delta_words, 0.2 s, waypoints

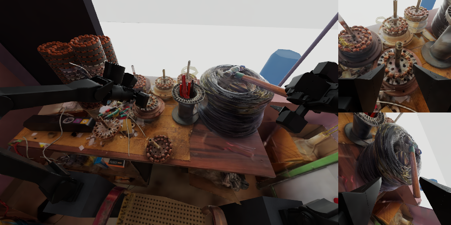R 356 269 291, -10 62 78, 53 -63 57, 70. L -146 411 458, 39 65 65, 85 1 -52, 51. Camera 569, 0 76 65, 100 0 0

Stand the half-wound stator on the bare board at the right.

R right 35 down 2 near 3 tipnear 1 cw 15 tipleft 13 open 8 L right 0 tipaway 0 close 1
